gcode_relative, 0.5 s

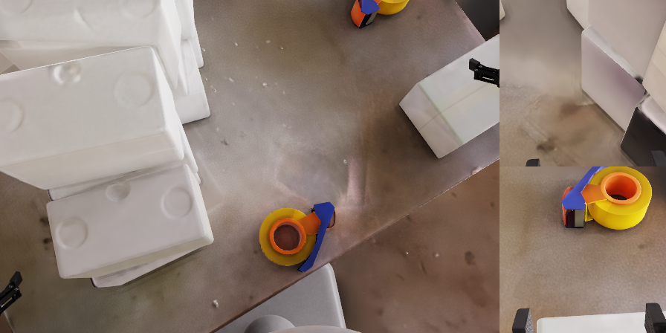R 463 -444 279, 77 28 -58, 35 -94 1, 71. L 257 423 263, 73 -33 -59, -39 -92 3, 71. Camera 190 29 997, 22 -4 -98, -19 -98 0

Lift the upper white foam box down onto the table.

T1 G91 G1 X-5.2 Y54.1 Z-13.6 A-4.6 B-5.0 C9.0 S70.6
T2 G91 G1 X7.6 Y-9.5 Z-2.0 A-3.2 B1.4 C-5.1 S0.0
